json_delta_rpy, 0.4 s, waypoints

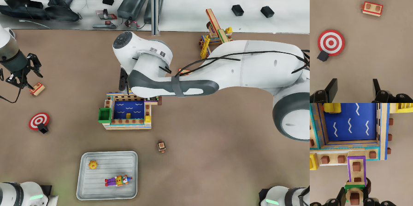R 434 4 149, 1 -27 -96, 100 3 1, 30. L 440 496 241, -1 -1 -100, 94 -33 0, 58. Camera 11 -1 904, 45 0 -89, 2 -100 1

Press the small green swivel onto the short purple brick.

{"right": {"position": {"x": 2.9, "y": 3.9, "z": -3.0}, "rotation": {"roll": -0.8, "pitch": 0.6, "yaw": 0.4}, "grip": 0.00}, "left": {"position": {"x": -0.3, "y": -0.1, "z": 0.1}}}
